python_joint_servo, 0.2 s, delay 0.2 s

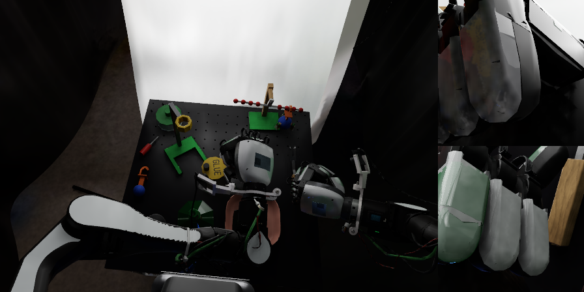R joints -61 -60 83 -48 67 -108, 482 -228 57, 65 8 -76, 12 -99 -1, 24, tips 39 97 69, 40 47 74, 24 75 5, 40 72 -8, 55 71 -20. L joints 30 -113 74 123 90 -12, 486 -32 100, 57 18 -80, 81 -23 53, 53, tips 16 -111 82, 16 -32 85, 14 -73 18, 31 -74 7, 48 -74 -3. Camera 138 -16 740, 51 3 -86, 7 -100 1
right.servo_j([-1.061, -1.040, 1.454, -0.846, 1.174, -1.893])
right.gripper.move(0.024)
right.move_thumb(0.039, 0.097, 0.069)
right.move_index(0.040, 0.047, 0.074)
right.move_middle(0.024, 0.075, 0.005)
right.move_ring(0.040, 0.072, -0.008)
right.move_little(0.055, 0.071, -0.020)
left.servo_j([0.524, -1.967, 1.297, 2.140, 1.567, -0.203])
left.gripper.move(0.053)
left.move_thumb(0.016, -0.111, 0.082)
left.move_index(0.016, -0.032, 0.085)
left.move_middle(0.014, -0.073, 0.018)
left.move_ring(0.031, -0.074, 0.007)
left.move_little(0.048, -0.074, -0.003)

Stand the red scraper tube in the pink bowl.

right.servo_j([-1.058, -1.040, 1.447, -0.853, 1.173, -1.891])
right.gripper.move(0.031)
right.move_thumb(0.039, 0.096, 0.069)
right.move_index(0.040, 0.048, 0.074)
left.servo_j([0.622, -1.920, 1.111, 2.276, 1.472, -0.002])
left.gripper.move(0.010)
